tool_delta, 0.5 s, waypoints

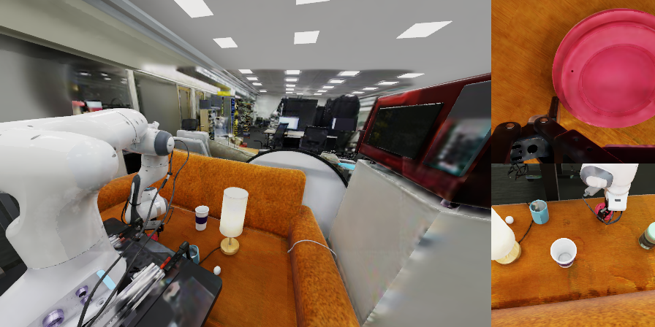R -529 797 649, -7 100 -6, -95 -9 -29, 86. Camera 817, 3 35 94, 100 -10 0

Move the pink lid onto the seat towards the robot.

R488497515500499498461
